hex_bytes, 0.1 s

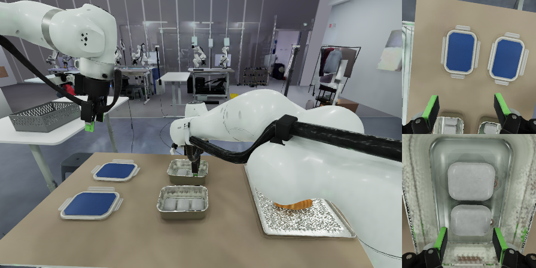R -18 538 686, 0 100 0, 7 0 100, 67. L -361 241 554, -27 96 -5, -13 2 99, 76. Camera 575, 0 44 90, 100 -1 0

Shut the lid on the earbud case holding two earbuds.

7FC7DE6D0800800800197800800800800800800168
